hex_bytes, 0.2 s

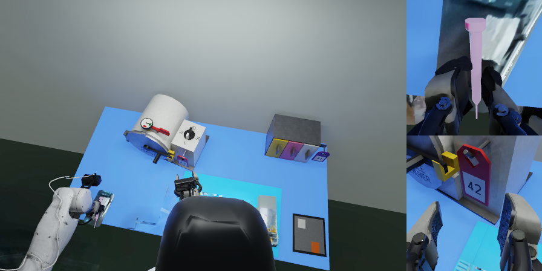R -60 1039 396, -21 13 97, 98 2 21, 58. L -421 1151 288, 0 99 13, 100 0 -6, 10. Camera 1167, 1 87 48, 100 -1 0

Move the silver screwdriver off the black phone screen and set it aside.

7FC80680280080080083C800800800800800800FFF
